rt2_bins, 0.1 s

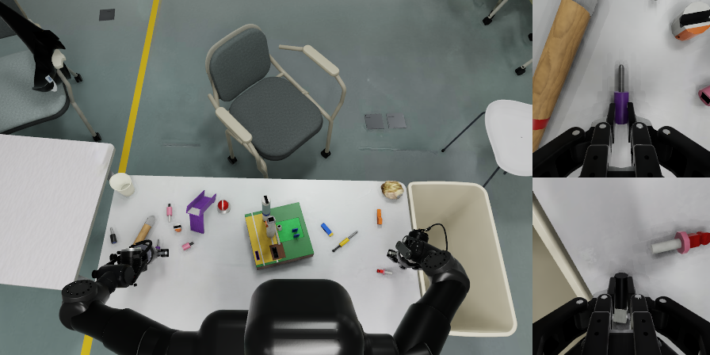R 312 -447 23, -3 -19 -98, 37 91 -19, 15. L 306 450 23, 26 1 -97, 9 -100 1, 15. Camera 28 29 1372, 41 3 -91, 6 -100 0

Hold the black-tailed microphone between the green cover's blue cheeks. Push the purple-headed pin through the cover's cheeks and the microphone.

0 128 129 136 130 128 139 255 128 124 137 126 128 129 255
